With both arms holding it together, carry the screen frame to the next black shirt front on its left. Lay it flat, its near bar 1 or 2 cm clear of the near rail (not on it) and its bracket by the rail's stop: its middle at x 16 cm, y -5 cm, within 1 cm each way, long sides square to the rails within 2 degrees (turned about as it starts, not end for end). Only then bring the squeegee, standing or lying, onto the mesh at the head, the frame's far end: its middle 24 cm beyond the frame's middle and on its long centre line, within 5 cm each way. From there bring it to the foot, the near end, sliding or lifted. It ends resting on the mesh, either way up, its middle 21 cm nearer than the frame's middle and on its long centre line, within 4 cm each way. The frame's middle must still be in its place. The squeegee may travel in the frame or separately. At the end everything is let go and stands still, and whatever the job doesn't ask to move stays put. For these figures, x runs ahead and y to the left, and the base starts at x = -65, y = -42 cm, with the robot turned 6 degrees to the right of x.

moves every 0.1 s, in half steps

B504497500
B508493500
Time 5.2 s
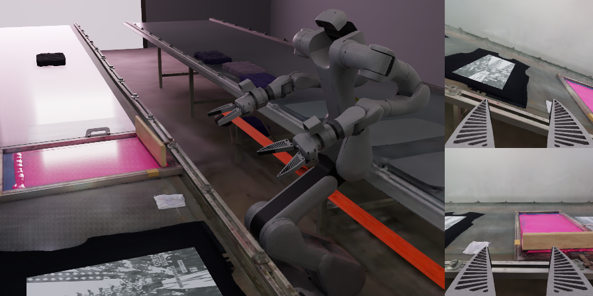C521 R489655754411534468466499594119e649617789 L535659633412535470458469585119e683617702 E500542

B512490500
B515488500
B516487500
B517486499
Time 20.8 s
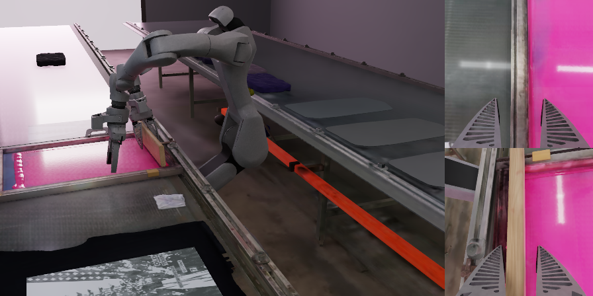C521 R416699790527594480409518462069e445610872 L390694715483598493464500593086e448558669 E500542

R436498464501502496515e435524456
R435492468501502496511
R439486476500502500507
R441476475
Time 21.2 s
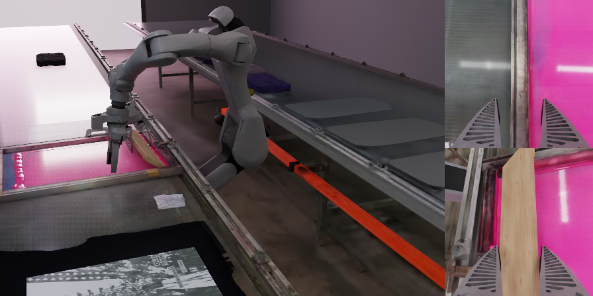C521 R407700786529594482409521463082e435612865 L390694715483598493464500593086e448558669 E500542

R459478485497506501500
R461472490498510499500
R451468500500518500500
R443462505502524501500
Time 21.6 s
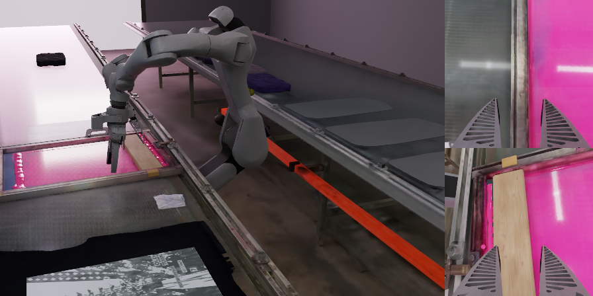C521 R398695785528594480407521472083e431610864 L390694715483598493464500593086e448558669 E500542

R438468520506530500500
R432472531508534501500
R428474536510536501500
R431480539512536502500
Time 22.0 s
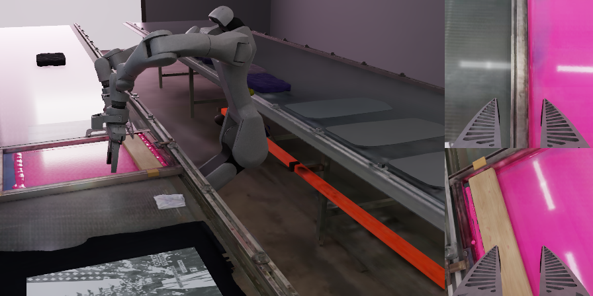C521 R385691793522596481402522496083e428606862 L390694715483598493464500593086e448558669 E500542

R428476536512536502500
R429478538512536502500
R421472538513536505500
R425476539513536505500
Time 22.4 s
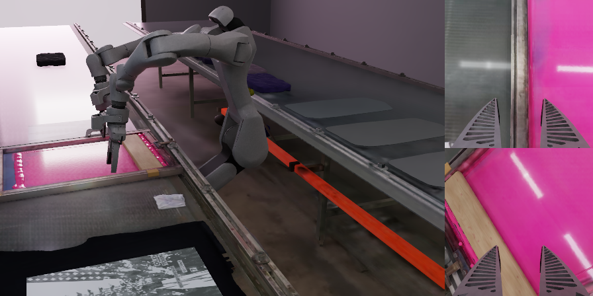C521 R372689802517597485405520523083e422603859 L390694715483598493464500593086e448558669 E500542

R420472535513536505500
R425476539514536503500
R417470536511536506500
R420472535511536506500
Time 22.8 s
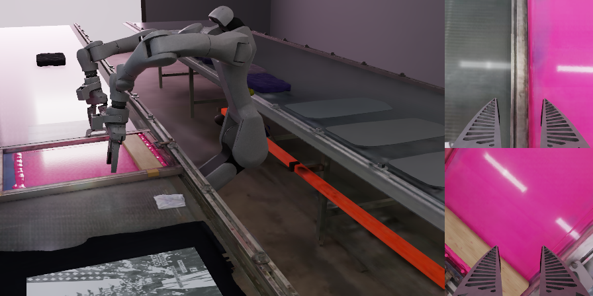C521 R357685811512599491414515549083e416598852 L390694715483598493464500593086e448558669 E500542

R427478538514536503500
R425476537514536503500
R421474536511536506500
R417472530510536508500
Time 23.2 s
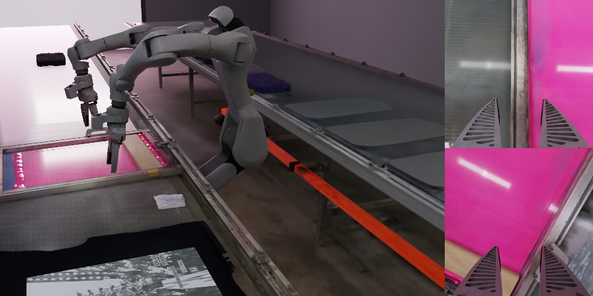C521 R344684821510599498430509571083e408593843 L390694715483598493464500593086e448558669 E500542

R414478533508536513500
R425494531503536514500
R441516534498532518500
R452536527492528523500
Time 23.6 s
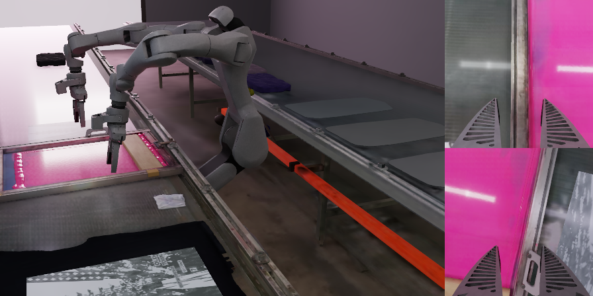C521 R329683826497600497448501585083e405591837 L390694715483598493464500593086e448558669 E500542

R468550537492526523500
R483562541491522520500
R498554535493516513500
R502542530497512508500
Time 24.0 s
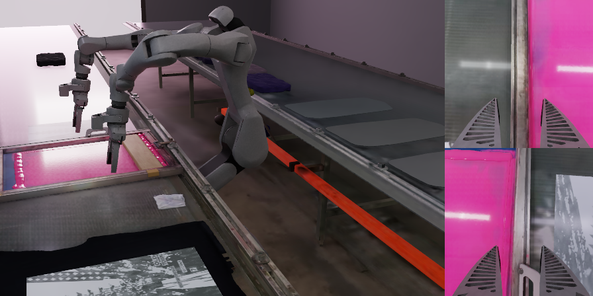C521 R323691832482598493460499592083e411598846 L390694715483598493464500593086e448558669 E500542

R502522511499504504500e513502522
R505512504e505492510
R491490497
R493492495
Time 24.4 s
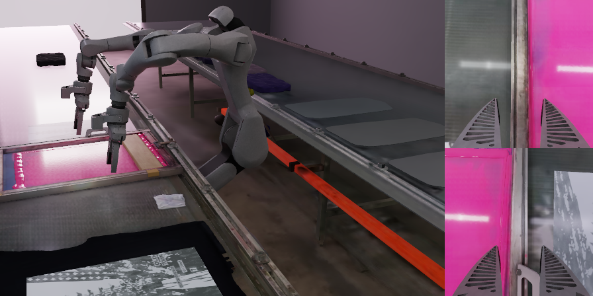C521 R324694833481598493461499592083e413599849 L390694715483598493464500593086e448558669 E500542

R499498497
hold
hold
hold
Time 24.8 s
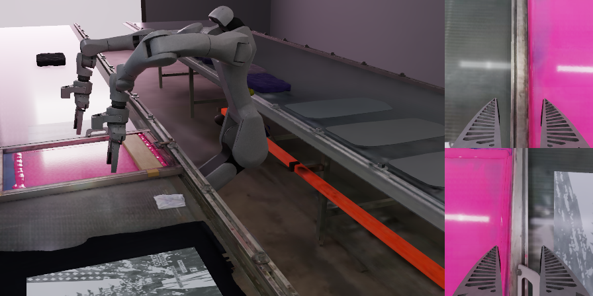C521 R324694833481598493461499592083e413599849 L390694715483598493464500593086e448559669 E500542

hold
R500510500 L500510500501498498500
R500520500 L501522498
R502534501 L502532501
R504540499 L502536501
